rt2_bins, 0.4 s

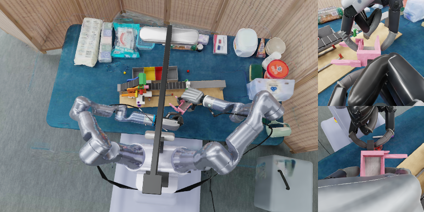R 292 -117 124, -47 28 -84, 53 85 -1, 47, tips -14 94 126, -23 137 135, -28 81 85, -45 82 78, -63 85 73. L 246 -89 119, 70 -45 -55, -54 -84 -1, 13, tips -6 95 114, 14 113 144, 16 84 79, 34 89 74, 51 87 66. Camera -70 -10 1304, 29 3 -96, 9 -100 0

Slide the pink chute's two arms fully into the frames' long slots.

0 144 129 154 128 128 131 110 128 127 129 128 130 128 128 128 128 128 128 128 128 128 128 136 134 135 128 126 141 255 128 128 128 128 128 128 128 128 128 128 128 128 128 128 128
